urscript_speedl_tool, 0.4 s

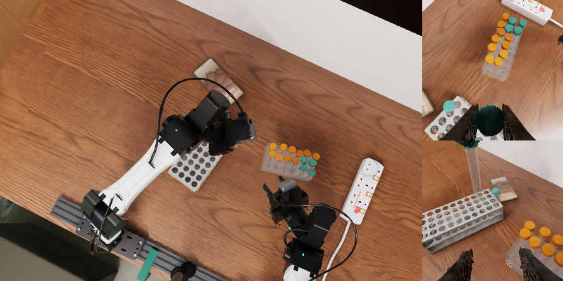R 164 1245 110, -44 41 80, 88 3 47, 38. L 73 1196 225, 66 75 0, 9 -8 -99, 21. Camera 1470, 0 98 18, 100 0 0

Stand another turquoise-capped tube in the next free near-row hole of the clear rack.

speedl(in_tool([0.027, -0.016, 0.061, 0.06, 0.01, -0.02]), a=5) # right
rq_move(145) # right
speedl(in_tool([0.032, 0.131, 0.081, -0.65, -0.05, 0.72]), a=5) # left
rq_move(210) # left
